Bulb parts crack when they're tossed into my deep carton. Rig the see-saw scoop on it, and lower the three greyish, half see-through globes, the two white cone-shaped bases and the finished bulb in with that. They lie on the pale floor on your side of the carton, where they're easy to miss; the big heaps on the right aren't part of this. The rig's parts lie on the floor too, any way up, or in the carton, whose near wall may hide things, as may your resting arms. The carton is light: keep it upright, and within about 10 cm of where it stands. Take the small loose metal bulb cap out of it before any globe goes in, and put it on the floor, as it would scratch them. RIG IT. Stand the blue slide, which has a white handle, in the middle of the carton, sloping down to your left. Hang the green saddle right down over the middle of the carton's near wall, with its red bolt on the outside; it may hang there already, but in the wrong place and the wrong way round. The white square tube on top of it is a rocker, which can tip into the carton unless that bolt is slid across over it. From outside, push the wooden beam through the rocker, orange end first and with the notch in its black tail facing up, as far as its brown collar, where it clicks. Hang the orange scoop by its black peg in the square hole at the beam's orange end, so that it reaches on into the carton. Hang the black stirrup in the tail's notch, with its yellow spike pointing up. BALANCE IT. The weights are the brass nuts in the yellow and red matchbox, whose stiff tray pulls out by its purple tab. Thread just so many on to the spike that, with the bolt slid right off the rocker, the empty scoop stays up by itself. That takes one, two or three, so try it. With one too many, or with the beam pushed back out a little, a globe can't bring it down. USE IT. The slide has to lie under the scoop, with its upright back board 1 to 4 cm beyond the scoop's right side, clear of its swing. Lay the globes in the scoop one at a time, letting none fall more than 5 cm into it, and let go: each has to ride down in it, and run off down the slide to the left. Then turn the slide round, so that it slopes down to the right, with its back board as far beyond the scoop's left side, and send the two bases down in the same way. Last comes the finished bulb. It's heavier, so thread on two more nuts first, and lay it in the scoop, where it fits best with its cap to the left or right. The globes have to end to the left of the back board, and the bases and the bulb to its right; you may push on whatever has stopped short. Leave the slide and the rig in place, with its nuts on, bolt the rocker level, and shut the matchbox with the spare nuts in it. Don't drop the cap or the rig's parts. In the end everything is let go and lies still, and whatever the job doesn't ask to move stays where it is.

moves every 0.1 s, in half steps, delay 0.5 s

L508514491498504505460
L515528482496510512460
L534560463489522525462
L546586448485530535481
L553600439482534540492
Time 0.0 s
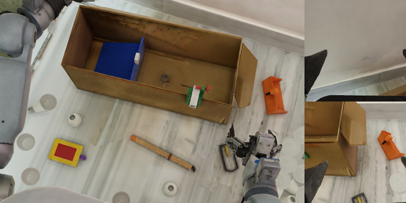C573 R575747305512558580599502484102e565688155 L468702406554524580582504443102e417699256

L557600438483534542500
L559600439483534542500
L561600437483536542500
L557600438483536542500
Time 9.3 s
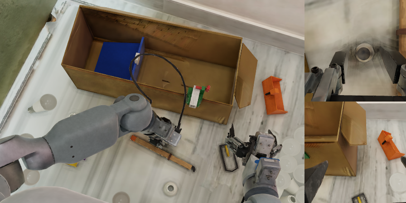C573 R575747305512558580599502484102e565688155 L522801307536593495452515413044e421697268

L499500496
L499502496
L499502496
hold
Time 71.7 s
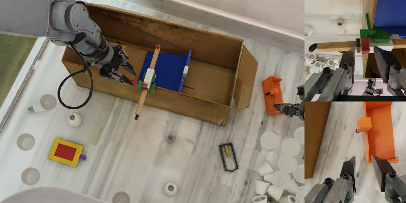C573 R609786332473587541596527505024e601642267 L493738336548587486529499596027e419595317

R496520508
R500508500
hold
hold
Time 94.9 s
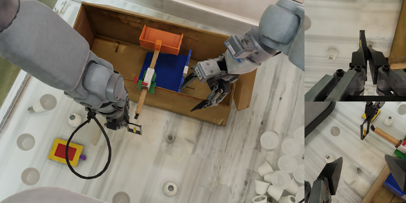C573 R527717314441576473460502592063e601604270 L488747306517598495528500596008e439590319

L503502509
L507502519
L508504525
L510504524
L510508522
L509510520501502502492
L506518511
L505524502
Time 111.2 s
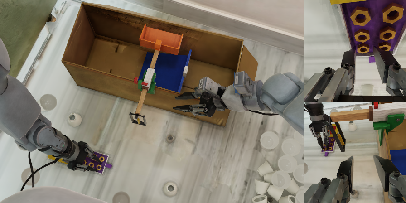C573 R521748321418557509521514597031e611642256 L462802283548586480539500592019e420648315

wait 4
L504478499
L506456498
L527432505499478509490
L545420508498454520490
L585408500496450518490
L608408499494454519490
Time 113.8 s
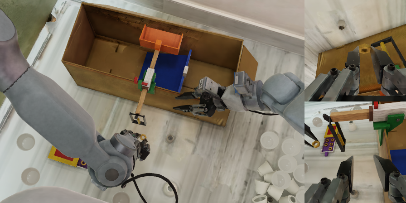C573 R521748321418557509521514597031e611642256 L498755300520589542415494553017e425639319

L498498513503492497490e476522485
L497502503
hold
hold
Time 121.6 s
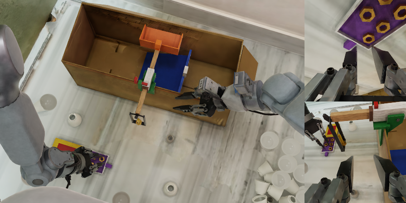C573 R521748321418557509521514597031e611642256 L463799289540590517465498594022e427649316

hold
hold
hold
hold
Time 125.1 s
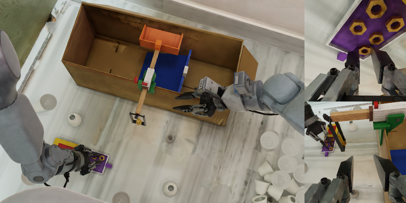C573 R521748321418557509521514597031e611642256 L463802291540590517466497594017e424651315

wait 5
L504478499
L504456501
L529424522510476505490
L551406537517452513490e493464511
L587396531517446507490e507480508
L596398539518448502490
L591404532514448493490
L588406529513446483490
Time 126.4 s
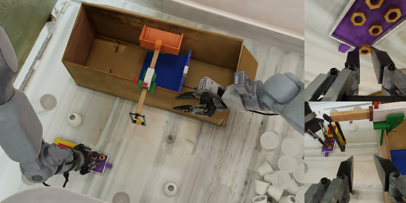C573 R521748321418557509521514597031e611642256 L463795294535591524459491591017e424647316

L570416512504448475490
L561422500498452469490
L540436501497460473490e458520483
L537448502499468477490e457528479
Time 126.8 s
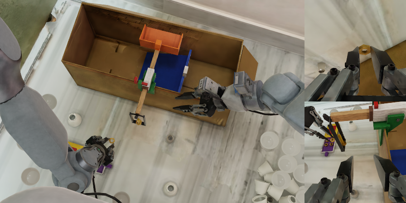C573 R521748321418557509521514597031e611642256 L478775304517587547427479565017e425644318

L525468504499476485490
L521480505501486491490
L510490503501494496490e488516489
L504498499e484514491
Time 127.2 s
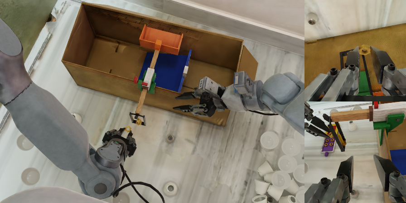C573 R521748321418557509521514597031e611642256 L490759307514583554407493535017e424646317

L497502497
hold
hold
hold
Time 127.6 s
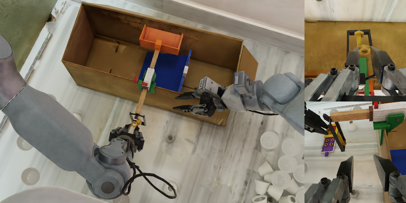C573 R521748321418557509521514597031e611642256 L494754308514581557403500524017e420650314

L506500511
L510502524
L510502530e484508491
L509504526e481514488
L504506511
L501502504
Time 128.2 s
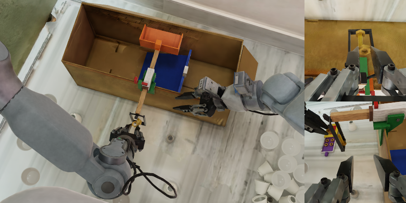C573 R521748321418557509521514597031e611642256 L494755308514582556403500524017e418651313

hold
hold
hold
L500502500
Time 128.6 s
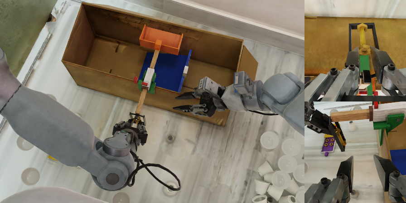C573 R521748321418557509521514597031e611642256 L496755313514582556403500524017e416652312

L501504502
L501510502
L500512500e489518487
L501520497e490526484
L499528498
L501518502
L503504501
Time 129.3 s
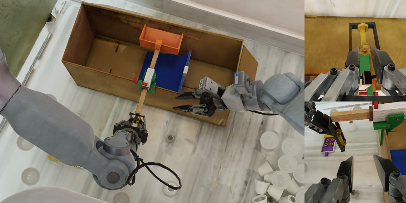C573 R521748321418557509521514597031e611642256 L495756313514582556403500524017e416653311

hold
hold
hold
hold
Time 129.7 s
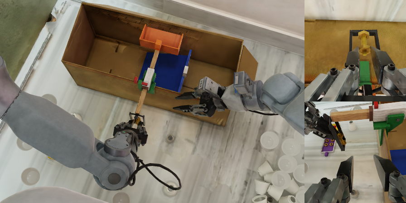C573 R521748321418557509521514597031e611642256 L495760313513582556403500524017e415656310

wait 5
L500500500500500500514
hold
L499486490
L495472480500500500494e485504493
L495470479500500500491e482504489
L492476477498500501493
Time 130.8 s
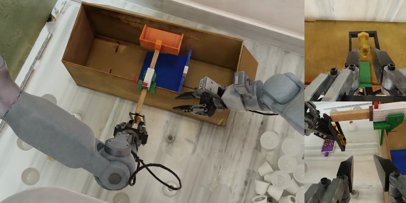C573 R521748321418557509521514597031e611642256 L496760313514582556403500524018e415656309

L495486485
L494496496
L494500502
L494500502
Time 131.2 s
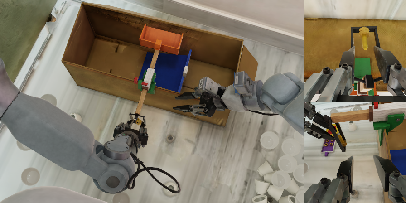C573 R521748321418557509521514597031e611642256 L495755310514581557403500524023e414656309

L496500501
L496502501
L496502501
hold
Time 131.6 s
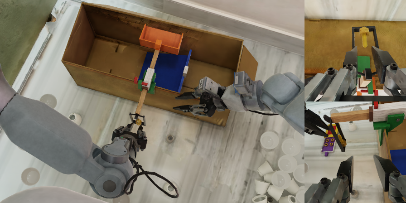C573 R521748321418557509521514597031e611642256 L495754308514582556403500524021e412656308

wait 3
L494506496499508503505
L489510491496516508505
L482516485495532516500
L482520479495544523500
L479522476495550529500
L485520474496552531500
L493516475496552531500
L496516476497552533500e560464534
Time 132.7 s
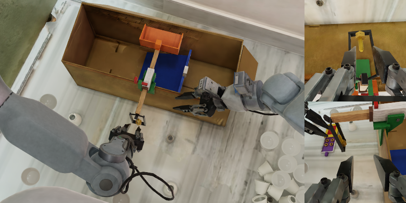C573 R521748321418557509521514597031e611642256 L493756307516584552407495537025e411654309

L499514479497554533500e571464535
L499514479497554533500
L495514479497552533500
L496516476497552533500
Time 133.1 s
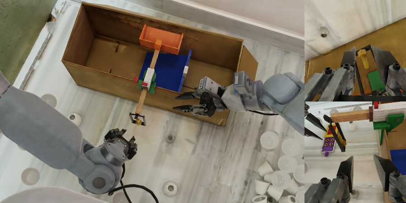C573 R521748321418557509521514597031e611642256 L489761301514589543431478569025e416647313

L494518477495552534500
L492520477493552534500e605466515
L485522480490550533500e611458508
L479524482488552532500
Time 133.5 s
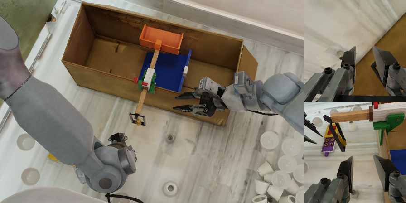C573 R521748321418557509521514597031e611642256 L488764296507593536470467590025e430642319

L454540484479548524500
L435554482470544517500e542462500
L403566493465522495500e471462508
L392570505461504473500
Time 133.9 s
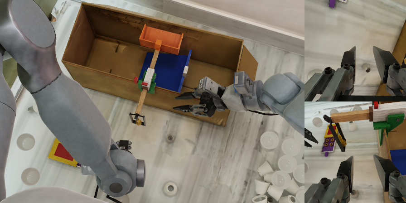C573 R521748321418557509521514597031e611642256 L485768289497596529513471595025e446636321

L375572511464492464500
L393568514470488457500
L414564508479492463500
L436562509487498469500
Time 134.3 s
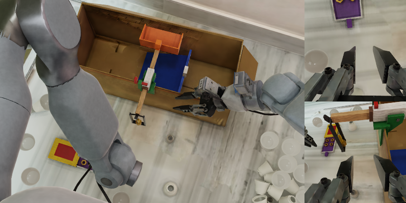C573 R521748321418557509521514597031e611642256 L477779284499600509544492589025e450631322

L468546505492502477500
L478534503496506489500
L498516501498506494500
L501508502
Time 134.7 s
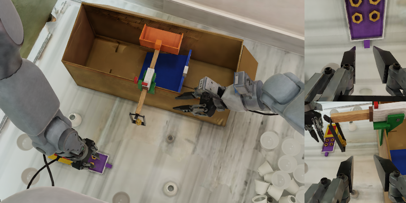C573 R521748321418557509521514597031e611642256 L457792285529595487538501592025e429633321

L506500498
L504500494
L504500494
L504500494
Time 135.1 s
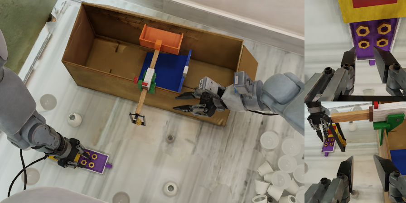C573 R521748321418557509521514597031e611642256 L453799286539590483541500591025e422640318

L503500497
hold
hold
hold
hold
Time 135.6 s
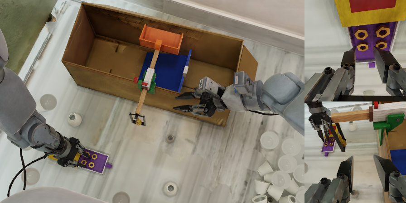C573 R521748321418557509521514597031e611642256 L453799286539590483541500591025e422641318

L507514496
L514528493
L511520494
L503508501
L498502505
L499502504
L499500504
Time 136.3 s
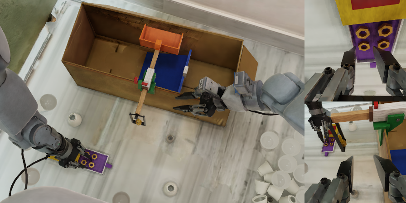C573 R521748321418557509521514597031e611642256 L455801285539590482542500591025e423643317

L499500504
L499500504
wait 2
L499500503500498500481
L499500503500498500481
L497500499500500500487
L497500499500500500489
L499500498500500500489
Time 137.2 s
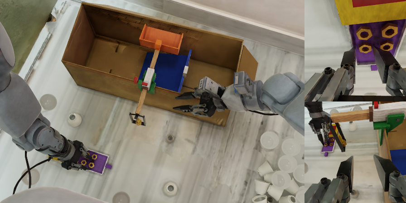C573 R521748321418557509521514597031e611642256 L455802284539590482542500591025e424645317

L499500498500500500489
hold
hold
hold
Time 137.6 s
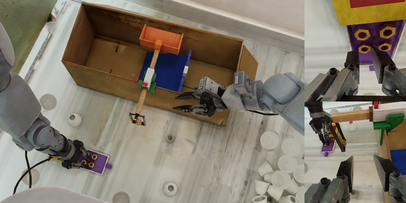C573 R521748321418557509521514597031e611642256 L455802285539590483541500591018e423642318

hold
L502476499
L506454500501498502490
L524418515501476516490
L538394525500458530490
L565378530500464530490
L578380543502472531490
L588390546510464522490
L592400545517456511490
L577426522517450500490
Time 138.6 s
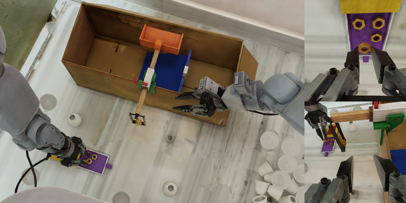C573 R521748321418557509521514597031e611642256 L456789288529595489525503597018e424630320

L571444516518446490490e477508495
L553462501516444484490
L548472498517446481490
L540480493514446480490
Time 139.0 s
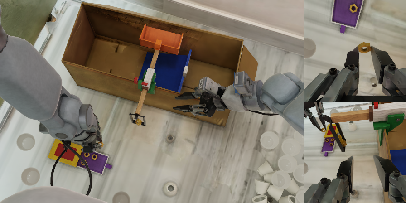C573 R521748321418557509521514597031e611642256 L470767298511599502495499600018e426614321

L540484493514446478490
L537488496513444476490
L535490496511446477490
L530492502511446477490
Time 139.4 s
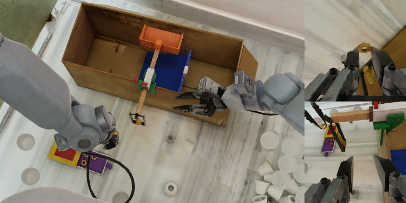C573 R521748321418557509521514597031e611642256 L481758303515596522454487588018e422618320

L534494507513448476490
L527500512512456481490
L522502516509464484490
L515502514506476487490e485550480
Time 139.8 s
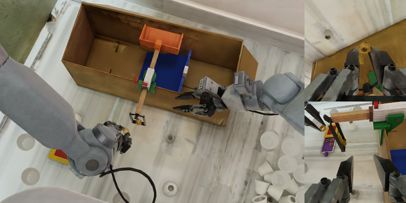C573 R521748321418557509521514597031e611642256 L488755304517590540421488560018e421631319

L510500511504486492490e473544477
L499504504501492497490
L505500502
hold
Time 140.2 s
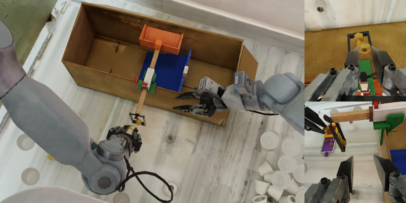C573 R521748321418557509521514597031e611642256 L493754307514583554404497529018e423643317

hold
hold
L506504513
L511506526
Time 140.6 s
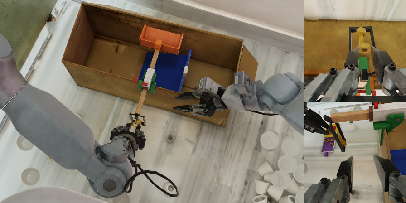C573 R521748321418557509521514597031e611642256 L494754309513582556403499524018e421649315

L510508528e482512489
L509506526e478518486
L501506510
L501502504
hold
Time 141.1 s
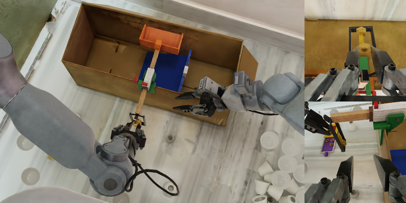C573 R521748321418557509521514597031e611642256 L495755310513582556403500524018e420649314

hold
L501502502
L501504502
L498508501
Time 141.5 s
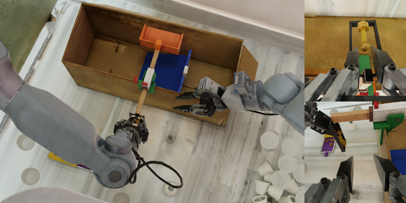C573 R521748321418557509521514597031e611642256 L496756313513582556403500524018e418651313

L500510500e487520487
L500516500e486526484
L497522499
L498516501
L500506500
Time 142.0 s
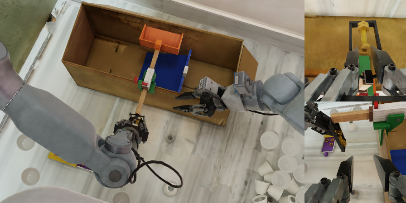C573 R521748321418557509521514597031e611642256 L496756314514582556403500524018e417652312

hold
hold
hold
hold
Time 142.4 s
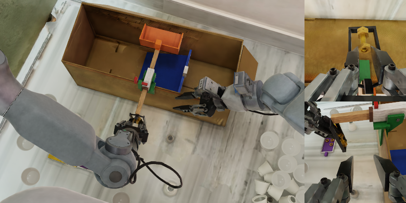C573 R521748321418557509521514597031e611642256 L495760314513582556403499524018e416655311

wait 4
L502500499500500500514
hold
hold
L498500501500500500493
L498500501500500500490
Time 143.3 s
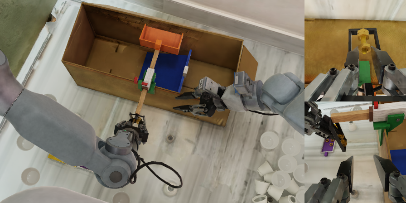C573 R521748321418557509521514597031e611642256 L496760314513582556403500524018e416655311

L498500501500500500493
hold
hold
hold
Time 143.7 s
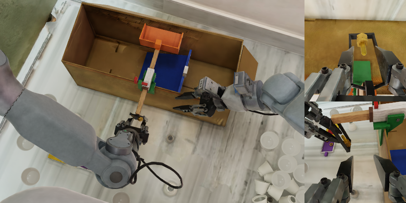C573 R521748321418557509521514597031e611642256 L496760313514582556403500524028e416655311

hold
L499486492
L496472482
L497468478
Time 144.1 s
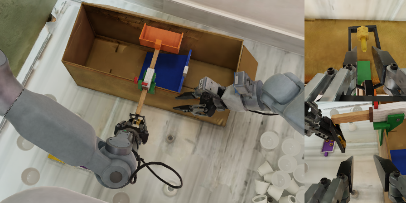C573 R521748321418557509521514597031e611642256 L496760314514582556403500524021e416655311

L497470480
L498482488e489506491
L499492498e489510491
hold
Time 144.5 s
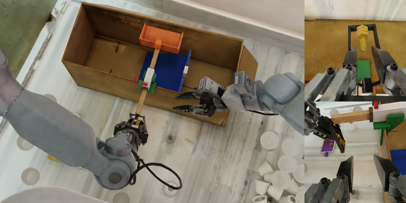C573 R521748321418557509521514597031e611642256 L495757312514582556403500524021e416655311

hold
hold
hold
hold
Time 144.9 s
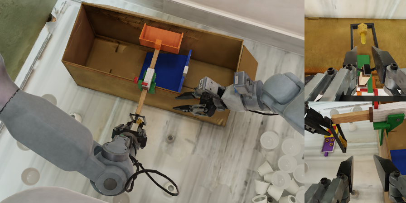C573 R521748321418557509521514597031e611642256 L495754309514581556403500524021e415654310

hold
hold
hold
hold
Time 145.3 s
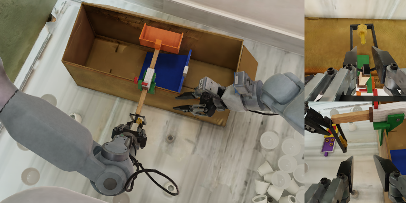C573 R521748321418557509521514597031e611642256 L495753309514581556403500524021e414655310

hold
hold
hold
hold
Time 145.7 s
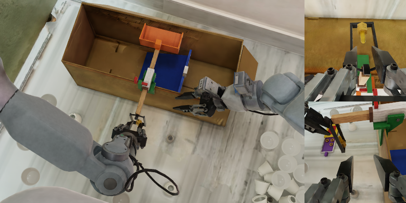C573 R521748321418557509521514597031e611642256 L495753310514581556403500524021e414655310

hold
hold
hold
hold
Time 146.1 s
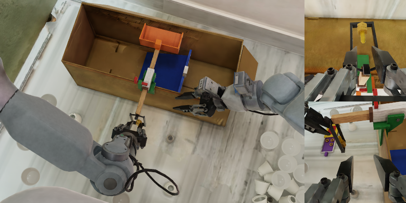C573 R521748321418557509521514597031e611642256 L495753310514582556403500524021e414655310

hold
hold
hold
hold
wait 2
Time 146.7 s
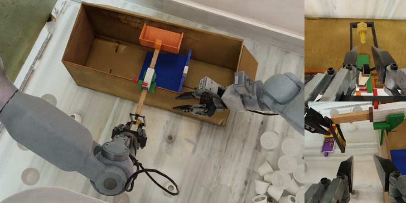C573 R521748321418557509521514597031e611642256 L495753309514582556403500524021e414655310

hold
hold
hold
hold
hold
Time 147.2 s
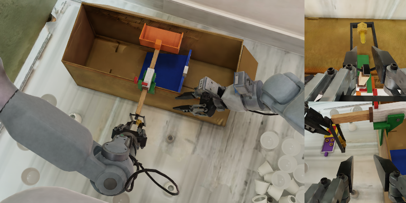C573 R521748321418557509521514597031e611642256 L495753309514582556403500524021e414655310

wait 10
R488492508504502505500 L490504495498504507540
R478486516506502513500 L478508491494510515540
R450474532511506526500 L457512481488520527540
R431466545516508535500 L441514476483526537533
R416466550518510540500 L434514474478532541521
R414470551519512542500 L432516475477534544511e525446529
R425488534515508531500 L428518474476534542500e534444531
R440506523508504518500 L426518477476538540500
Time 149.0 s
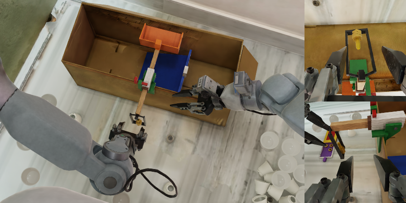C573 R516744325413548514521511597031e609646256 L489756306508586551406490532062e414652311

R457508517503504508500 L412524473475538538500
R469508513 L409528468474538536500
R485504505e490522491 L395534458472540535500e536470517
R494502500e497524484 L388538456471540533500e542474517
